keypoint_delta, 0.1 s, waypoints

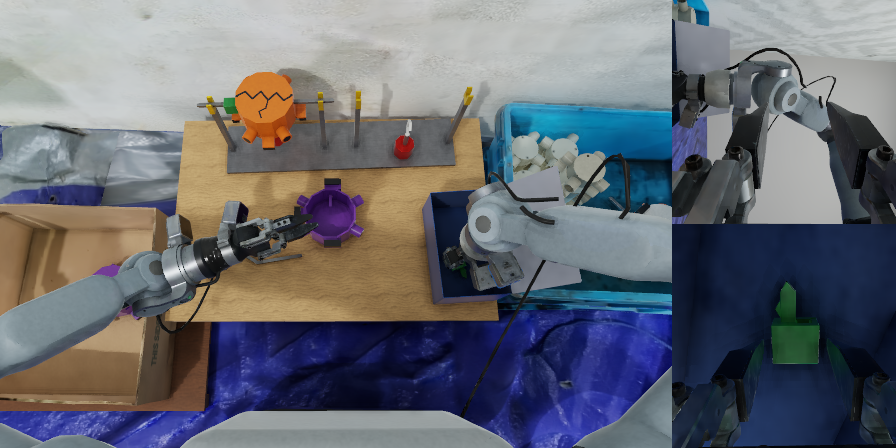R 247 1001 211, 0 100 0, -94 0 -34, 43. L -56 738 221, 94 -17 29, -19 -98 6, 38. Camera 1184, -2 96 28, 100 2 0

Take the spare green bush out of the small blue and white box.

R500506498460500485540500515 L500499500501507500499498500
